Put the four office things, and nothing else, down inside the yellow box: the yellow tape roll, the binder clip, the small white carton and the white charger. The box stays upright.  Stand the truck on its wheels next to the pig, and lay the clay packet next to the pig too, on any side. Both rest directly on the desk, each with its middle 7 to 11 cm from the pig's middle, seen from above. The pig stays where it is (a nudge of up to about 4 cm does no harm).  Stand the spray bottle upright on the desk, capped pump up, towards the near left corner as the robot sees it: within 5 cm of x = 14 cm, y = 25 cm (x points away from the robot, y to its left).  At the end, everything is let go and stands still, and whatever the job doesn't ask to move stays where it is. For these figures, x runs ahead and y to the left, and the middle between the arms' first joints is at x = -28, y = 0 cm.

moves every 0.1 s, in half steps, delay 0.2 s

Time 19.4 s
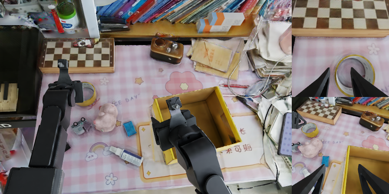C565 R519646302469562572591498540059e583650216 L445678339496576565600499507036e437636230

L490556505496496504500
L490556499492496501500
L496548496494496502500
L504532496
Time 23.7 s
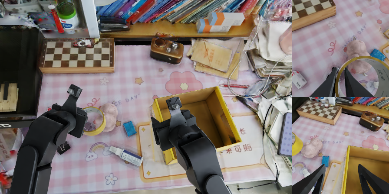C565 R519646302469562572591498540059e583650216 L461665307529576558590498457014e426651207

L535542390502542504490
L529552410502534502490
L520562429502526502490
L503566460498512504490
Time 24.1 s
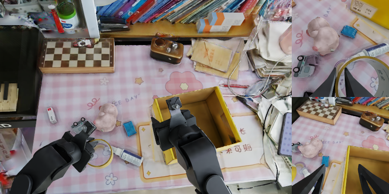C565 R519646302469562572591498540059e583650216 L471674286546575547572499431014e420654194

L489568481496502506490
L487554489
L489542487
L491526487
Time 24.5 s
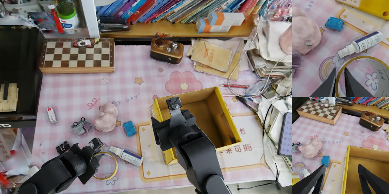C565 R519646302469562572591498540059e583650216 L475683281551573545566500425014e418655190

L491516489
L491512491
L491512491
L491512491
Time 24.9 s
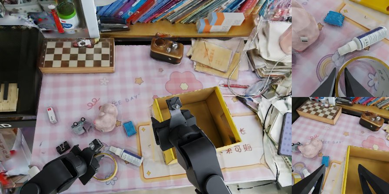C565 R519646302469562572591498540059e583650216 L474686280551574544566499425014e418655189

L491510491
L491510491
L491510491
L491510491
L491508491
L491508493
L491508493
L491508493
L491508493
L491508493
L492506495
L496502498
hold
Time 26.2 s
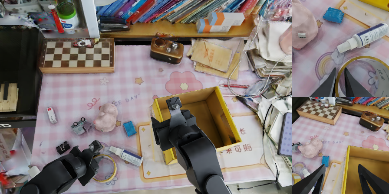C565 R519646302469562572591498540059e583650216 L474687280550575544566499425014e417655189

hold
R492504493500496498477 L500500498500502500531
R487508487498492498477 L500498498500502500531
R468518467494484494487 L496486498500500500525
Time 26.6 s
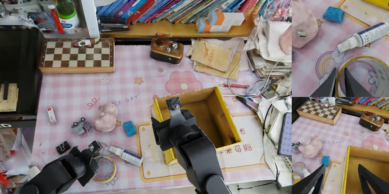C565 R519646302469562572591498541054e582650217 L474687279550575543566499425017e417655189

R454524452491476491500 L492470497500500500506
R437526439491468491500 L478438502496490500500
R433526435491466491500 L465408511494482500500
R427526428489464491500 L447410542490466501500
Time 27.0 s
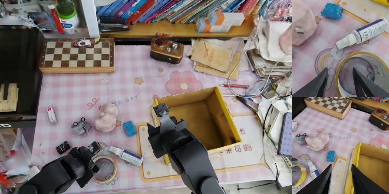C565 R512650296464567565585495552035e582650217 L472686278548578540566498425043e416655189

R423522428491464491500 L429434563480450504500
R422522424490464495500 L436446579476444502500
R424524422488466499500e487498509 L448464578474446500500e516474579
R430528424488470499500e487498511 L454486571472446502500e512466581
